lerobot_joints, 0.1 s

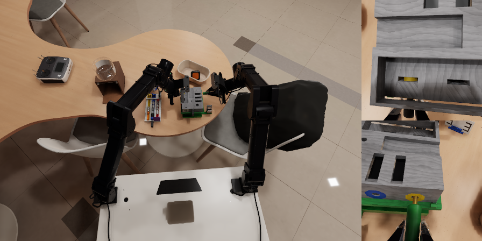R joints -3 130 103 -57 -58 -91, 460 -185 78, 8 84 -54, 100 -4 7, 14. L joints -31 141 131 -56 19 61, 465 -30 77, 14 -47 -87, -98 3 -17, 11. Camera -139 -7 927, 47 -2 -88, -7 -100 -1
{"right_j1.pos": -3.2, "right_j2.pos": 130.4, "right_j3.pos": 103.4, "right_j4.pos": -56.9, "right_j5.pos": -57.6, "right_j6.pos": -90.6, "right_grip.pos": 16, "left_j1.pos": -31.4, "left_j2.pos": 141.0, "left_j3.pos": 130.9, "left_j4.pos": -56.5, "left_j5.pos": 19.4, "left_j6.pos": 61.0, "left_grip.pos": 13}

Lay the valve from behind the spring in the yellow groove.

{"right_j1.pos": -3.2, "right_j2.pos": 130.4, "right_j3.pos": 103.4, "right_j4.pos": -56.9, "right_j5.pos": -57.6, "right_j6.pos": -90.6, "right_grip.pos": 0, "left_j1.pos": -31.1, "left_j2.pos": 140.3, "left_j3.pos": 129.7, "left_j4.pos": -56.0, "left_j5.pos": 19.5, "left_j6.pos": 61.3, "left_grip.pos": 8}
